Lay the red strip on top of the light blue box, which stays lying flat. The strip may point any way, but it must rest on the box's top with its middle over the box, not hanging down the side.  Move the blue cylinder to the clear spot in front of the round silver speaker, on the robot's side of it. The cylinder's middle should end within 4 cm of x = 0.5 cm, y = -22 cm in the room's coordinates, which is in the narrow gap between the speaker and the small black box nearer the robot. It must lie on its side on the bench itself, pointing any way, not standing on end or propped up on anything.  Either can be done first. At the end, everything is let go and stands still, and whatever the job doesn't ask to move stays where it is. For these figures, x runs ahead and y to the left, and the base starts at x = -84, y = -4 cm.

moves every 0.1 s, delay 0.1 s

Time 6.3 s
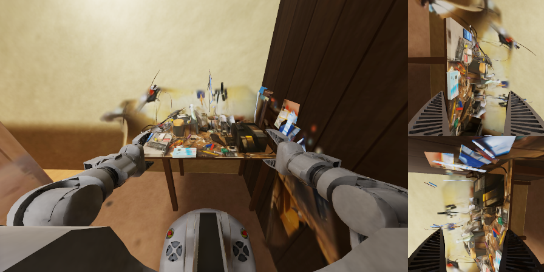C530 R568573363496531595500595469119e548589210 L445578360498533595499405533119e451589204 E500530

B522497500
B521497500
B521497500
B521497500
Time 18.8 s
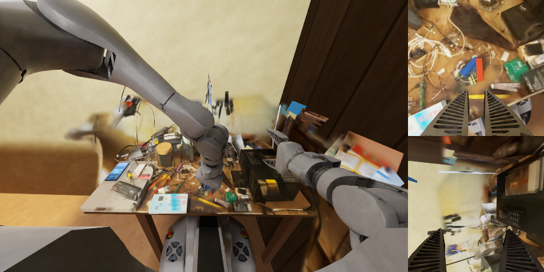C530 R566575360497531595500595469119e546591207 L505630345499596527591512460030e451484317 E500530

hold
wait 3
L503505505
L506510510500499500500
L509517513499498500500
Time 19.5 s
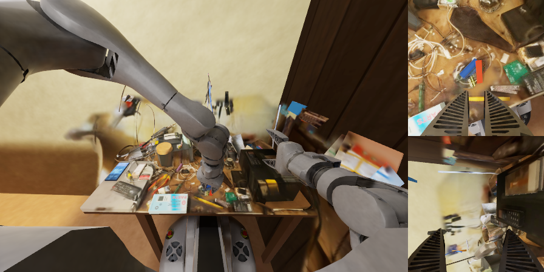C530 R566575360497531595500595469119e546591207 L507631347499596527592512461030e453486318 E500530

L511521515
L509524513499499500500
L507526512
L504521508
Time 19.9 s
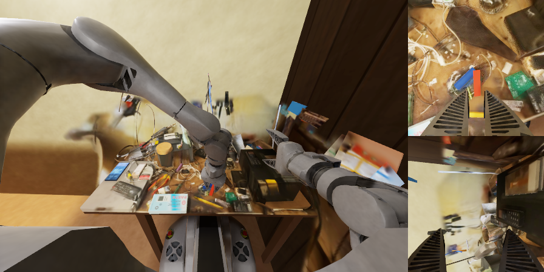C530 R566575360497531595500595469119e546591207 L510640354499597526593511464030e457492320 E500530

L501516503
L500511501
L500509500
L500505500
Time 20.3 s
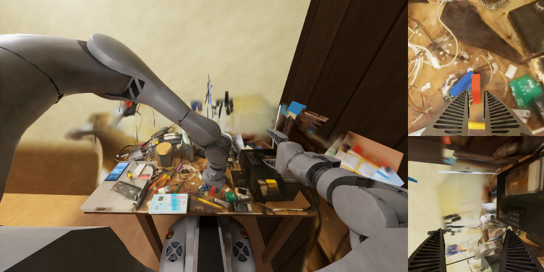C530 R566575360497531595500595469119e546591207 L511645355499597525592511464030e459497322 E500530

hold
hold
hold
hold
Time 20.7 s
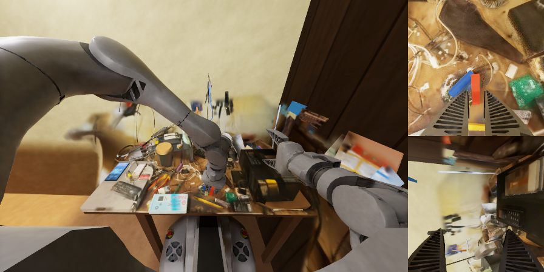C530 R566575360497531595500595469119e546591207 L511645355499597526592511463030e460497322 E500530

hold
L500500500500500500478
L500500500500500500478
L500500500500500500493
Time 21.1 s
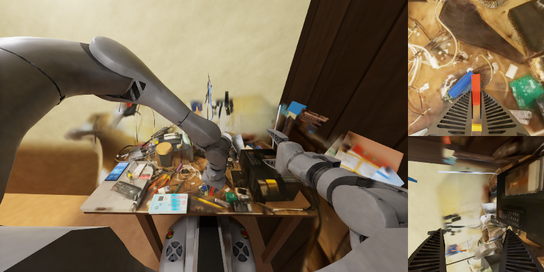C530 R566575360497531595500595469119e546591207 L511645355499597526592511463013e460497322 E500530

L500500500500500500495
L500500500500500500495
L500499500501500500495
L500490498
L499480497
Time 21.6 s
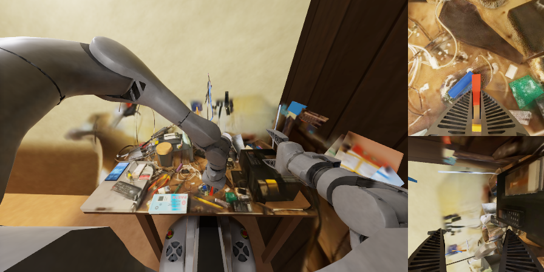C530 R566575360497531595500595469119e546591207 L511645354499597526592511463013e458495321 E500530

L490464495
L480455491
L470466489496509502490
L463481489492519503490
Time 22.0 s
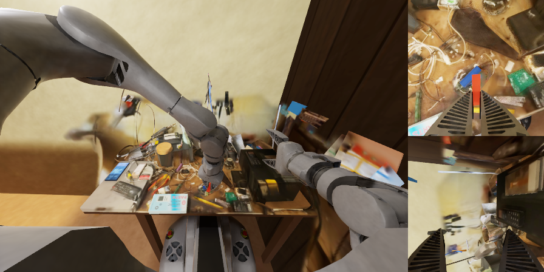C530 R566575360497531595500595469119e546591207 L504631351499597524590511458002e451486318 E500530

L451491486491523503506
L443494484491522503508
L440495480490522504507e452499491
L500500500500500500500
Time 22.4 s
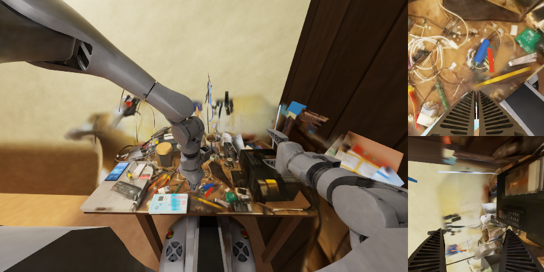C530 R566575360497531595500595469119e546591207 L482629345500599511569508428004e439481315 E500530

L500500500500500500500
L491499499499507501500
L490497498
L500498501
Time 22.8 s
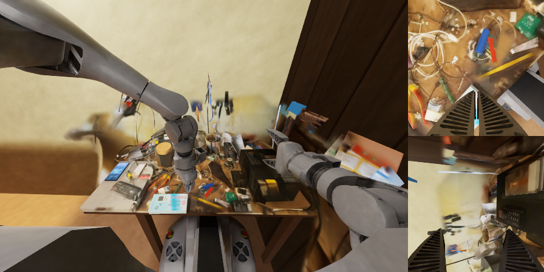C530 R566575360497531595500595469119e546591207 L482630344499599510568508427004e435482314 E500530

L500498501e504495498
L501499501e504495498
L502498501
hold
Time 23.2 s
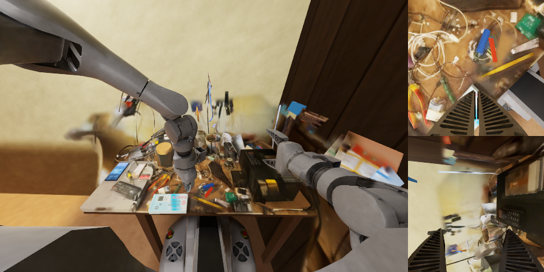C530 R566575360497531595500595469119e546591207 L482629345500599511568508427004e436481314 E500530

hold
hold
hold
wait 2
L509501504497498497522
